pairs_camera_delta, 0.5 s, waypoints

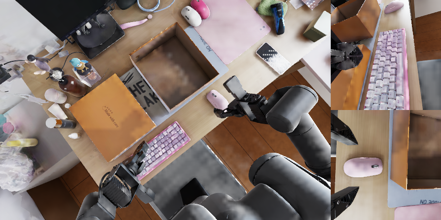R 259 -37 851, -21 -12 97, 75 -65 9, 98. L -84 142 790, 24 -43 87, -74 50 45, 0. Camera 898, 0 -12 -99

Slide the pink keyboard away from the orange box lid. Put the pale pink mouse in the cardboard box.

R: position x=+1 y=-2 z=+11 rotation rx=-0.2 ry=+0.5 rz=+0.1 grip=-1 | L: position x=+2 y=-6 z=+24 rotation rx=-0.1 ry=-1.6 rz=+1.5
